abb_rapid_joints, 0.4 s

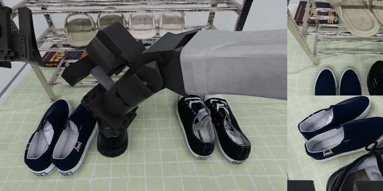R joints 57 107 90 -35 -10 -2, 230 106 143, 18 60 -78, 89 -43 -12, 12. L joints 1 74 81 -50 1 -1, 334 297 265, 74 -1 -68, 1 -100 3, 73. Camera 2 28 484, 72 -1 -70, -2 -100 -1
T_ROB_R: MoveAbsJ [56.7,107.4,90.1,-34.9,-10.2,-1.6], vmax, fine, tool0;
T_ROB_R: g_MoveTo 11.9;
T_ROB_L: MoveAbsJ [0.6,74.3,81.3,-49.6,0.9,-1.1], vmax, fine, tool0;
T_ROB_L: g_MoveTo 73.5;

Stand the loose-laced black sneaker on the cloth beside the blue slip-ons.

T_ROB_R: MoveAbsJ [59.0,102.7,77.2,-23.7,-5.2,1.7], vmax, fine, tool0;
T_ROB_R: g_MoveTo 0.0;
